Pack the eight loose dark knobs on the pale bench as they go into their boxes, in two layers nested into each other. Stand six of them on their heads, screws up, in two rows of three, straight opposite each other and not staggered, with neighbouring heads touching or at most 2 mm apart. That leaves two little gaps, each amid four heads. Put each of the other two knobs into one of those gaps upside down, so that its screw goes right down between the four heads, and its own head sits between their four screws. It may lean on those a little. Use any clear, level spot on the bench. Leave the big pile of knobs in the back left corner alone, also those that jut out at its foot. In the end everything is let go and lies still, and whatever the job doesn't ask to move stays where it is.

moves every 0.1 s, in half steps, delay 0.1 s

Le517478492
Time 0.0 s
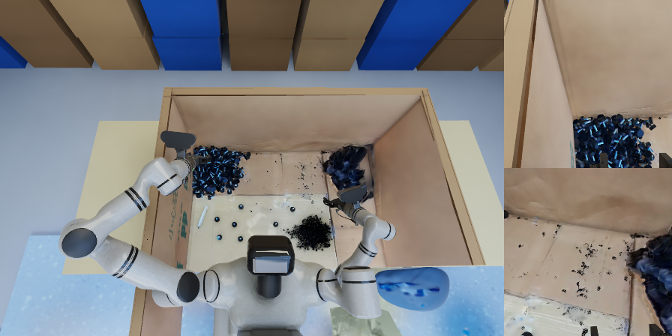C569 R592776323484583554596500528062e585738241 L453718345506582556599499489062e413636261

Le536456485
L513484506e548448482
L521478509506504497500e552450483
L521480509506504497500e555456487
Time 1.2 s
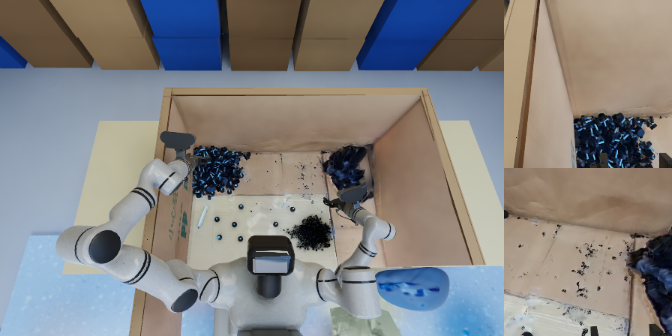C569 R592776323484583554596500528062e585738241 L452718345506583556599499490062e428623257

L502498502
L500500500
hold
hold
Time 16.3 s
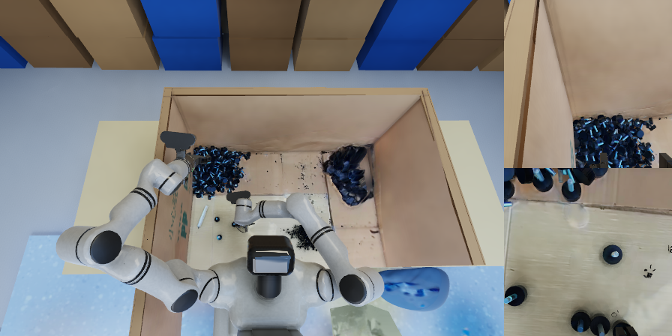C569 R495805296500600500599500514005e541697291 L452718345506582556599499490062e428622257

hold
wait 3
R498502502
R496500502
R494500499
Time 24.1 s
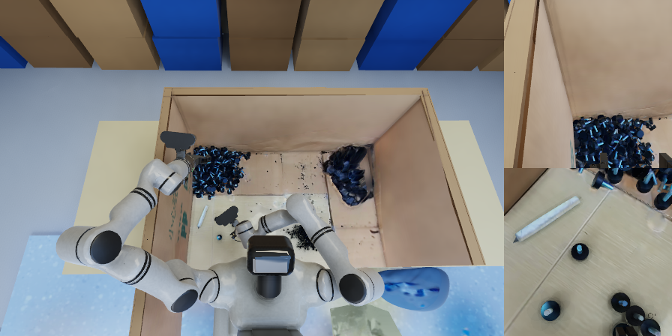C569 R487805290487598516579500561005e542698291 L452718345506582556599499490062e428622257

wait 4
R500500502
R500500504
R501500506
R501500506
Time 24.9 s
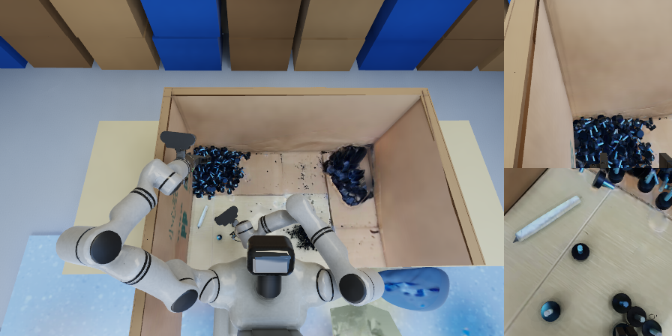C569 R487806290487598516579500562005e542699291 L452718345506582556599499490062e428622257

R502500504
R502500504
R502500504500502500514
R500500502500502500513
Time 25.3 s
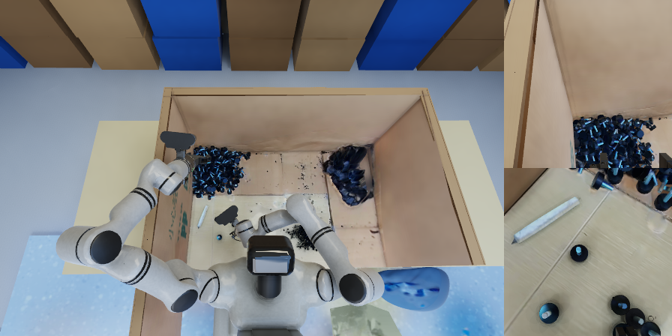C569 R487806291487598516579500562006e542699291 L452718345506582556599499490062e428622257

R500488502500500500510
R500476500
R498466498500494500500
R496460499500490502500
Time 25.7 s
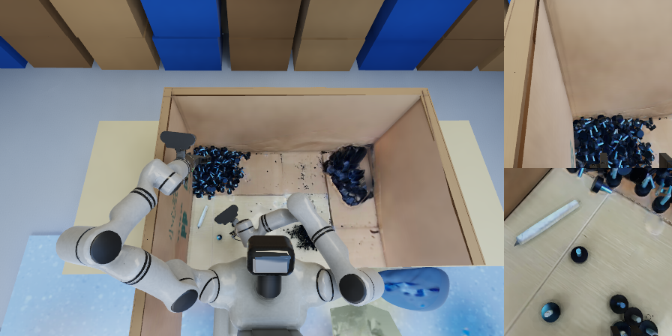C569 R487803290487598516578501562016e542697292 L452718345506582556599499490062e428622257

R485474492503474506505
R476490485503456510505
R464498472506438515500e529512508
R460498471508428519500e537518509
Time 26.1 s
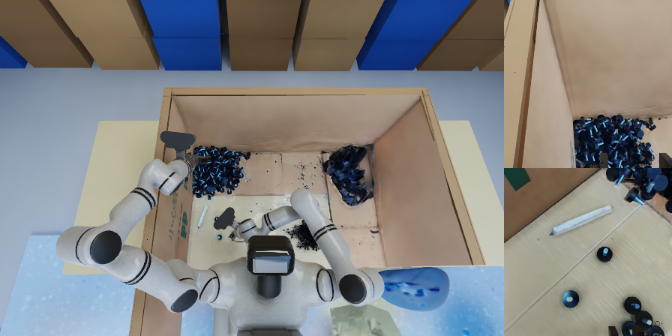C569 R483798287478597513559503581021e545694294 L452718345506582556599499490062e428622257

R464500470508436519500
R469500476510448517500
R480500484507466511500
R487500490505480507500e520522498
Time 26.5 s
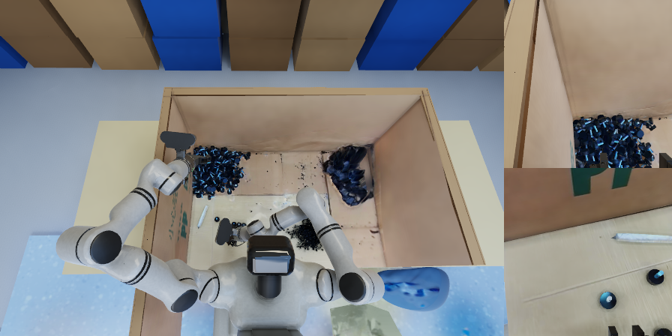C569 R476798282462592506519501598021e550696295 L452718345506582556599499490062e428622257

R496500499502492504500e518522498
R499502494
R500500496
hold
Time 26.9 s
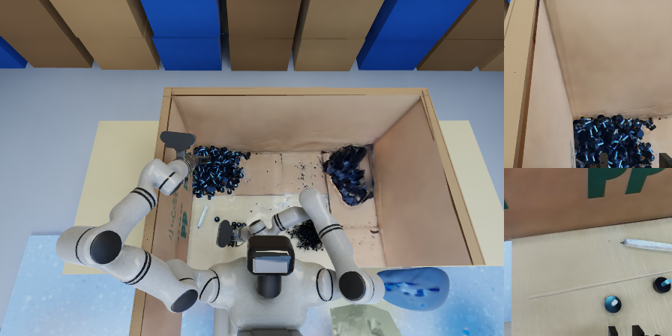C569 R475798281460591506513500599021e552699295 L452718345506582556599499490062e428622257

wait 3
R492500497
R482500500
R464508504
R452516504
R458524499e469528476
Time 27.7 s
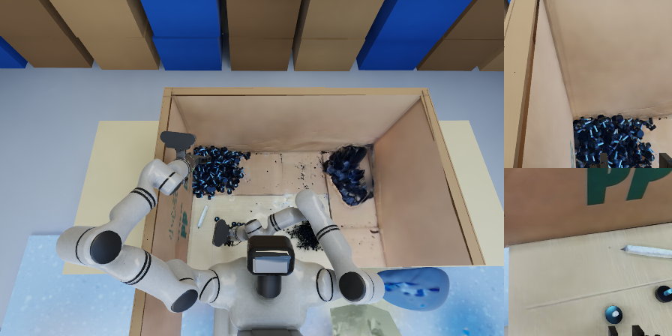C569 R470800282460591506513500599021e549700293 L452718345506582556599499490062e428622257

R467530496e477532475
R485526496
R493516495
R500510500
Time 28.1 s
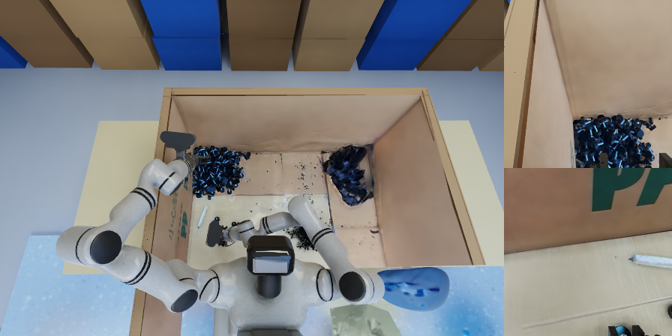C569 R464804282460591505513500599021e544704289 L452718345506582556599499490062e428622257

R502506502
hold
R500502502
R500502502500500500494
R500502502500500500494
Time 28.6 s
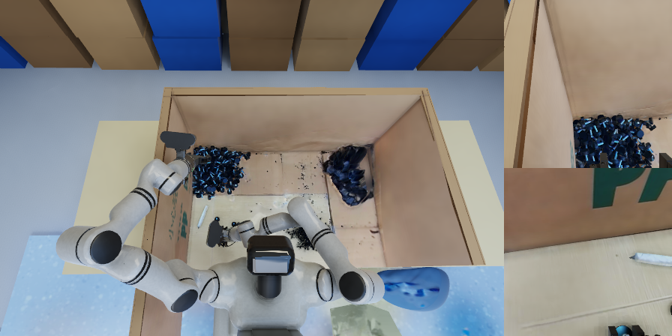C569 R464805282460591505513500599020e544705289 L452718345506582556599499490062e428622257

R500502502500500500481
R500502500500500500484
R500500500500500500494
hold
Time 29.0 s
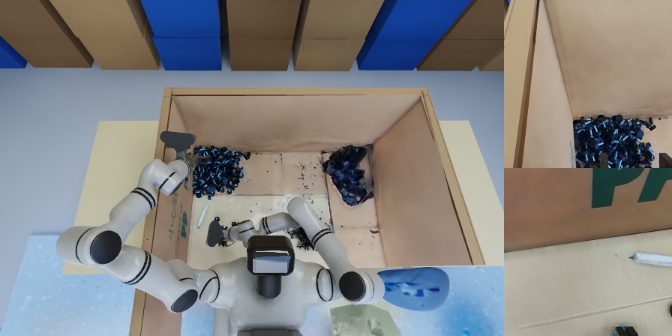C569 R464806282460591505513500599005e544705289 L452718345506582556599499490062e428622257

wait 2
R500488500
R500476500
R509458505
R519446510
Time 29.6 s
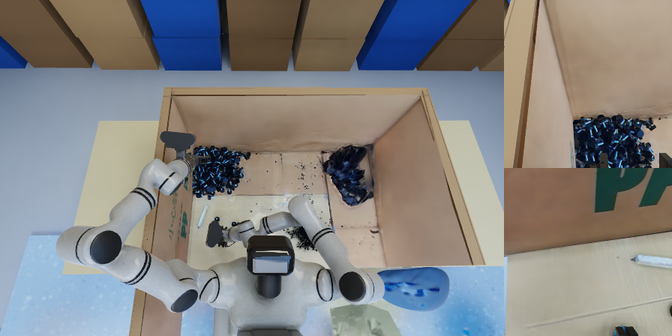C569 R465802281460591504513501599005e545703290 L452718345506582556599499490062e428622257

R547462518
R571482523
R607496531
R623496533e633512514
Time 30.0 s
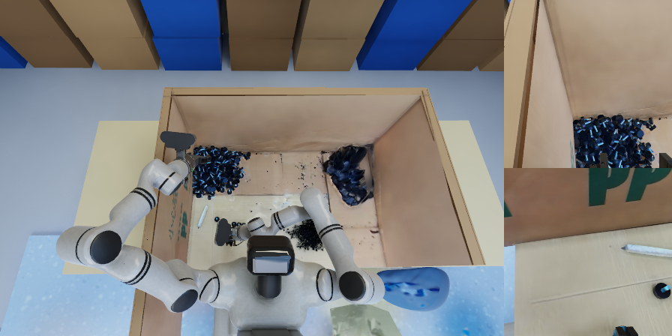C569 R476796282459591504512501599005e556699295 L452718345506582556599499490062e428622257

R617500534e631520500
R602502528
R569500520
R542498515e553512485
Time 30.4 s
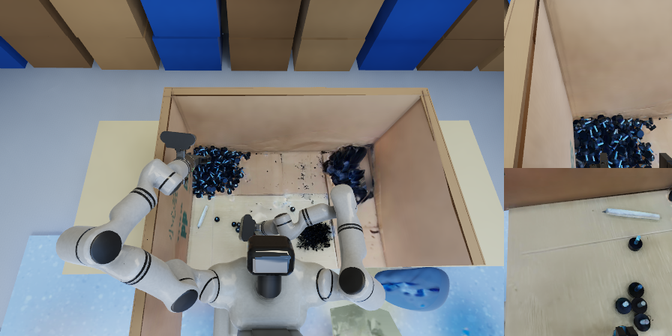C569 R497796286460591504512501599005e578700296 L452718345506582556599499490062e428622257

R517498508e531518486
R508502503
hold
R500498504
